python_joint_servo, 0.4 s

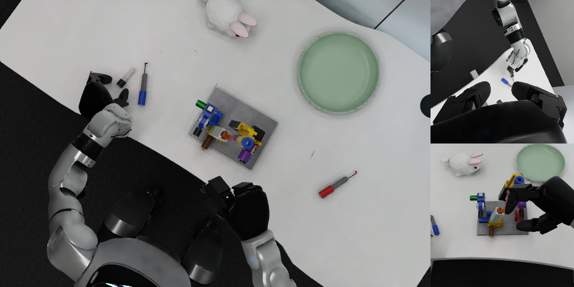R joints -53 -80 32 -45 38 18 -7, 220 -24 309, -4 77 -64, 51 56 65, 27, tips -10 56 134, -11 92 132, -47 33 64. L joints -26 38 -15 21 -62 61 83, 330 302 32, 57 -9 -82, 15 99 0, 34, tips 6 60 125, 9 102 132, 44 39 55. Camera 242 -26 1392, 6 4 -100, 50 -87 0
right.servo_j([-0.934, -1.392, 0.562, -0.785, 0.666, 0.316, -0.122])
right.gripper.move(0.027)
right.move_thumb(-0.010, 0.056, 0.134)
right.move_index(-0.011, 0.092, 0.132)
right.move_middle(-0.047, 0.033, 0.064)
left.servo_j([-0.454, 0.657, -0.266, 0.359, -1.079, 1.064, 1.453])
left.gripper.move(0.034)
left.move_thumb(0.006, 0.060, 0.125)
left.move_index(0.009, 0.102, 0.132)
left.move_middle(0.044, 0.039, 0.055)

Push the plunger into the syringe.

right.gripper.move(0.034)
right.move_thumb(-0.010, 0.057, 0.134)
right.move_index(-0.011, 0.091, 0.132)
left.servo_j([-0.442, 0.658, -0.280, 0.348, -1.076, 1.066, 1.450])
left.gripper.move(0.040)
left.move_index(0.008, 0.102, 0.132)
